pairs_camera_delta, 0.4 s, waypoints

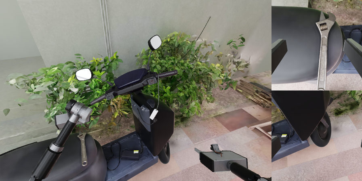R 358 307 672, -11 7 99, 99 0 11, 82. L -352 203 749, -33 49 81, 88 -15 45, 57. Base. Camera 1517, 0 -81 -58

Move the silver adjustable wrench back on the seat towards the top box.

R: position x=+0 y=+0 z=+0 rotation rx=+0.1 ry=-0.1 rz=+0.0 | L: position x=-1 y=+95 z=+109 rotation rx=-16.4 ry=+4.3 rz=-1.6 grip=-1 | base forward=+0 left=+0 turn_left=+0.0
